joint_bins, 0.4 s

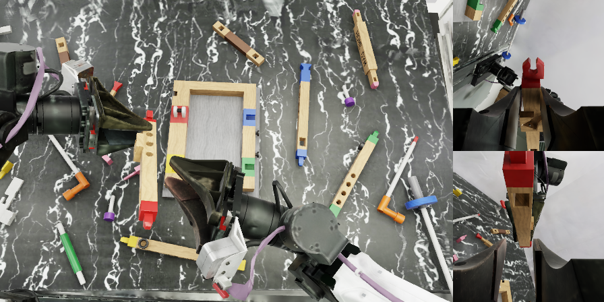R joints 52 77 28 60 -27 -52, 213 43 268, 20 96 17, 51 -25 82, 31. L joints -7 83 61 -27 57 -71, 295 105 240, 24 -87 -42, 50 -26 83, 20. Camera 61 -27 803, 34 0 -94, 4 -100 2

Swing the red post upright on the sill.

128 129 128 129 128 128 84 128 128 128 128 128 128 19
